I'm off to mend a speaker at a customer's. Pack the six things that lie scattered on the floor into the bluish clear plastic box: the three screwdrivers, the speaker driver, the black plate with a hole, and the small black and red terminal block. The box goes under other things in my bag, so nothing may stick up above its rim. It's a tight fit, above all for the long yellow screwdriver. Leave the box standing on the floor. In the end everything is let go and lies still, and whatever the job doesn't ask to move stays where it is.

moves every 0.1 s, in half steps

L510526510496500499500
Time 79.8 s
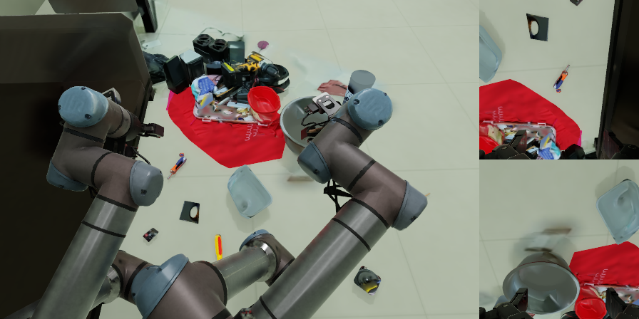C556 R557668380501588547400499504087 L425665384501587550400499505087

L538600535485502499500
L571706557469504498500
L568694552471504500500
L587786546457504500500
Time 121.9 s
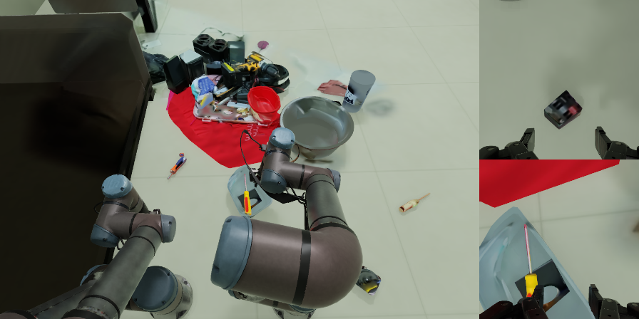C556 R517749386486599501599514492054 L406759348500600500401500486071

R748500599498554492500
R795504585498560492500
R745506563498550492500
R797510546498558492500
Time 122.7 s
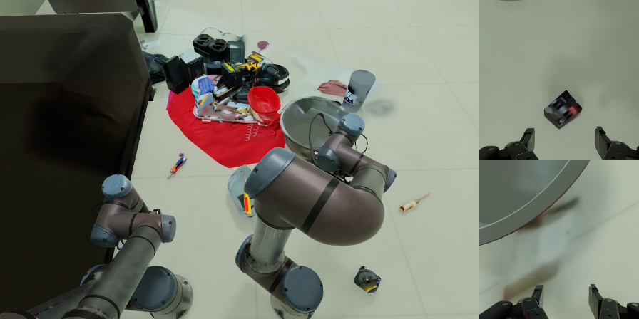C556 R579750401493600504587508451054 L406759348500600500401500486071

R709514472497538495500
R762520443495548495500
R700516449497536496500
R745522418495546497500
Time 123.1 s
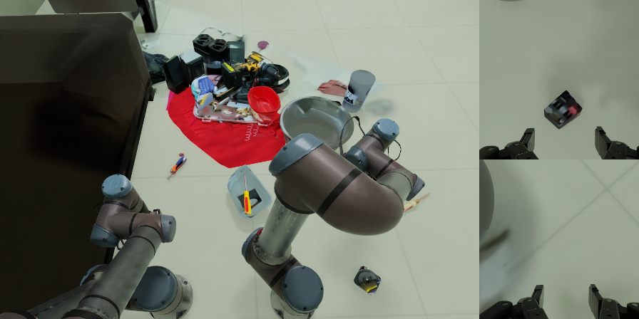C556 R610752396496600503575505434054 L406759348500600500401500486071

R767528387495550495500
R719524403495542497500
R725526381495544497500
R707528373495542497500
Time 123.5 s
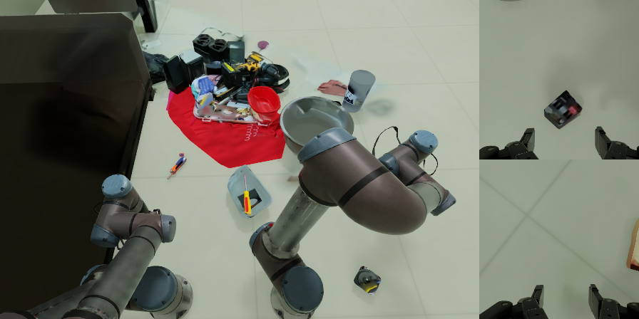C556 R638754384498600502562502421054 L406759348500600500401500486071

R688526372495538497500
R650522392495530497500
R601516423498520498500
R558512454498512498500
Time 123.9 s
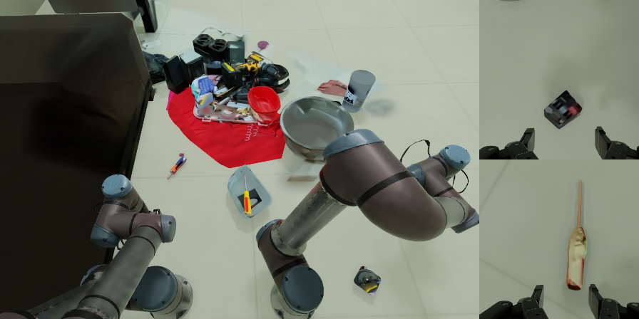C556 R657757371500600500551500414054 L406759348500600500401500486071

R530508476500506500500
R514506487
R507504494
R504504497
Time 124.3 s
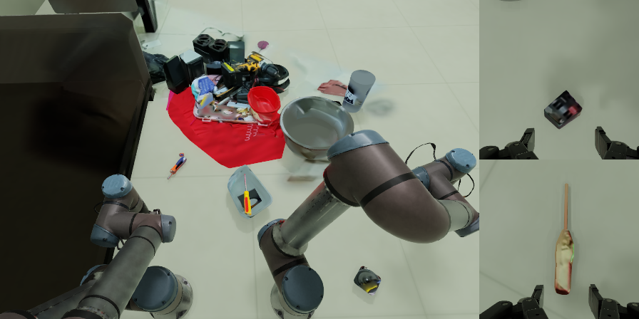C556 R660757369500600500549500413054 L406759348500600500401500486071

R502504500
R500504500
R500504500
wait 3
R507526507500502500500
R519570514500506500500
R524592520500506500500
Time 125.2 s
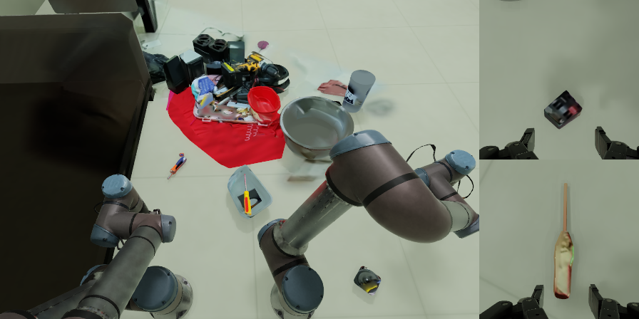C556 R661761369500600500548500412054 L406759348500600500401500486071

R520580518
R513556514
R508532509
R503516505
